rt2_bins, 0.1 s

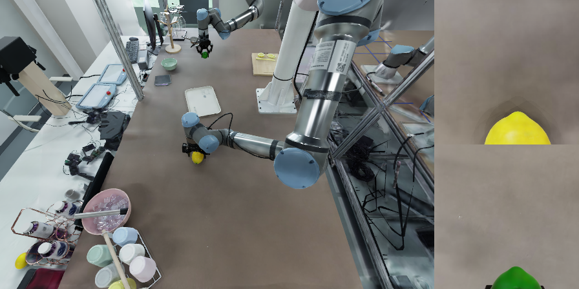R 534 -436 98, 0 0 -100, 98 17 0, 50. L 513 508 28, 0 -1 -100, -100 8 0, 88. Camera 377 1057 922, 2 -58 -81, -100 -3 -1

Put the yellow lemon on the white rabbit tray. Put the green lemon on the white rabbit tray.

0 128 128 128 128 128 128 228 128 128 127 128 128 128 0
